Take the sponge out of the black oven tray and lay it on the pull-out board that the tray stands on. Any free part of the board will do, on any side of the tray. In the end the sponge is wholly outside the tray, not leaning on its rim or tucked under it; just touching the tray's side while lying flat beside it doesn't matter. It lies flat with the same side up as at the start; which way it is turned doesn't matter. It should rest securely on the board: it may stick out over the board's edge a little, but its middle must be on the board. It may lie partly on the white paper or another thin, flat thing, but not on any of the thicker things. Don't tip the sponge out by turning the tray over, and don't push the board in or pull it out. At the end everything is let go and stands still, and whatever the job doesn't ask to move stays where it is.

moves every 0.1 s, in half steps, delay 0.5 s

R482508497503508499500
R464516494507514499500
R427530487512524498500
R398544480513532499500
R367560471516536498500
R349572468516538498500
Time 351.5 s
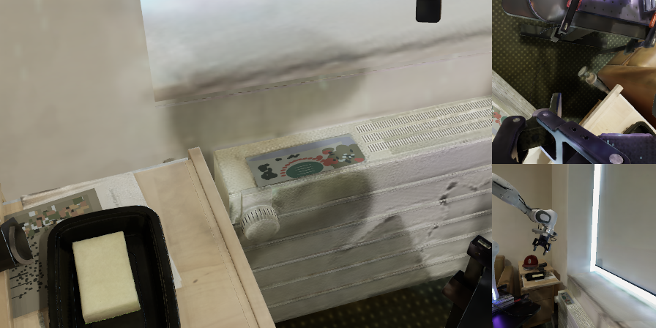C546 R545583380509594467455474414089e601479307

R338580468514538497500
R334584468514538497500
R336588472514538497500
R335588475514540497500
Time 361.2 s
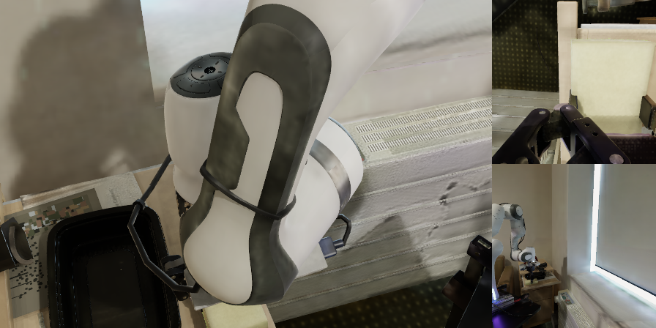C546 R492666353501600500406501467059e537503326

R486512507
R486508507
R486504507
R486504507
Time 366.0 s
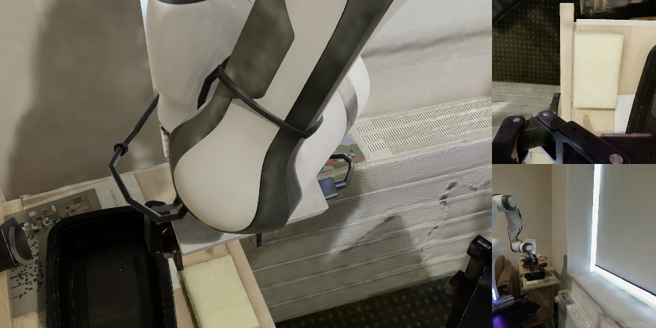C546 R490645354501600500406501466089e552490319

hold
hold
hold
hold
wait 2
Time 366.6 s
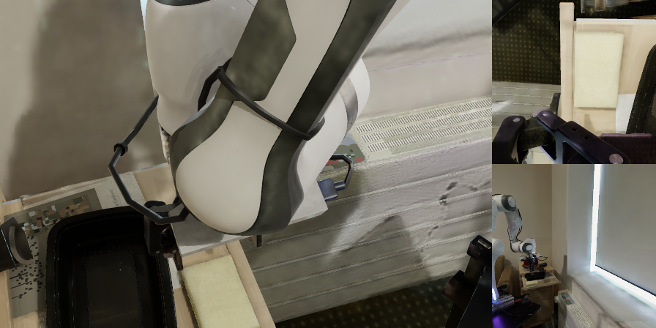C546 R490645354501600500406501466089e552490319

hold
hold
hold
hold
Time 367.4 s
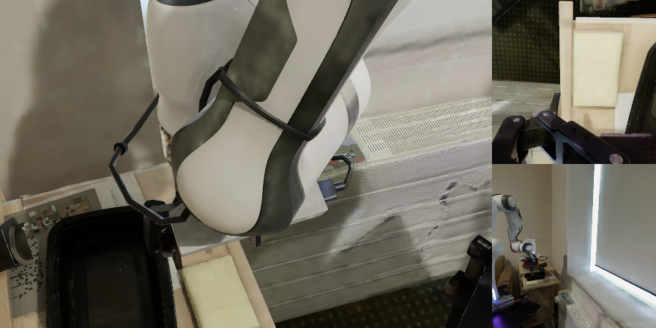C546 R490645355501600501406501466089e552490319

hold
hold
hold
hold
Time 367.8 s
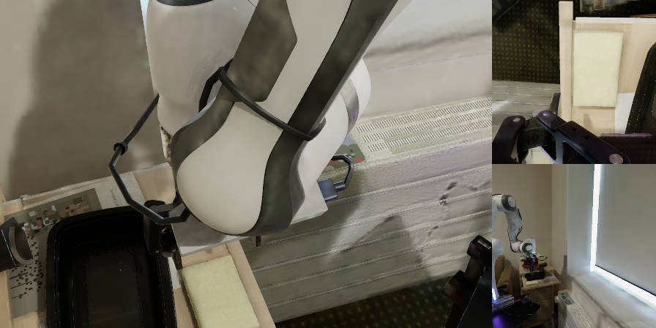C546 R490645355501600501406501466089e552490319

done
